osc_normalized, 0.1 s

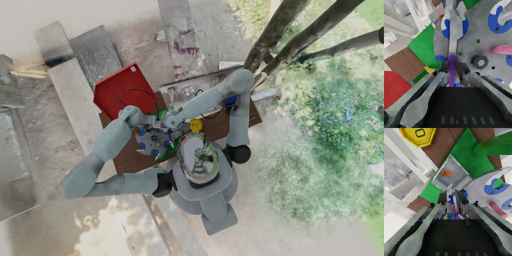R 280 71 549, 9 12 -99, -78 63 0, 18. L 323 170 551, -7 -14 -99, -89 45 0, 18. Camera 51 23 1626, 17 -7 -98, -37 -93 0

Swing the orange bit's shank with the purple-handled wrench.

[0.006, -0.059, 0.043, -0.004, -0.006, -0.003, 0.42, -0.003, 0.001, 0.001, 0.000, 0.000, 0.000, 1.00]
